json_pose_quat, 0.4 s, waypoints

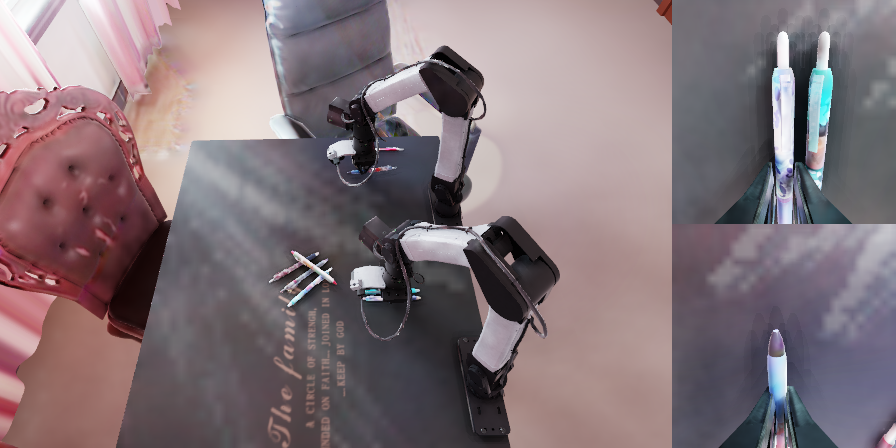R 221 -378 31, -2 0 -100, 13 -99 0, 9. L 173 23 19, 0 2 -100, 0 -100 -2, 15. Camera 316 455 948, -1 -57 -82, -100 2 0
{"right": {"position": [0.221, -0.378, 0.031], "rotation": [0.001, -0.998, -0.063, 0.012], "gripper": 0.009}, "left": {"position": [0.173, 0.023, 0.019], "rotation": [0.011, -1.000, 0.001, 0.001], "gripper": 0.015}}

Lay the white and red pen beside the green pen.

{"right": {"position": [0.225, -0.376, 0.055], "rotation": [0.002, -0.961, 0.278, 0.010], "gripper": 0.004}, "left": {"position": [0.184, 0.002, 0.070], "rotation": [-0.032, -0.999, -0.012, -0.037], "gripper": 0.036}}
